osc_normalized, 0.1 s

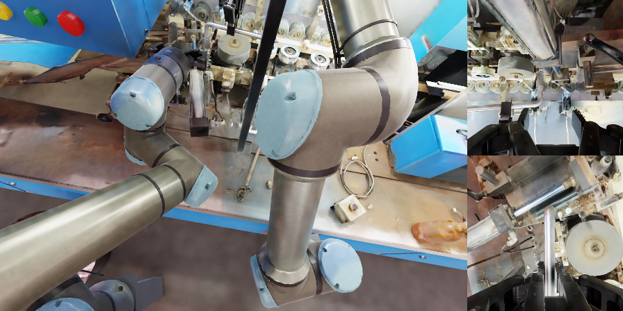R 681 -157 373, -9 7 -99, 84 -52 -11, 15. L 586 -14 388, 89 -32 -31, 34 94 0, 59. Camera 70 1 768, 42 -18 -89, -19 -98 10

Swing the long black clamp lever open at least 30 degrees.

[0.000, 0.000, 0.000, 0.000, 0.000, 0.000, 1.00, 0.000, 0.000, 0.000, 0.000, 0.000, 0.000, -0.36]
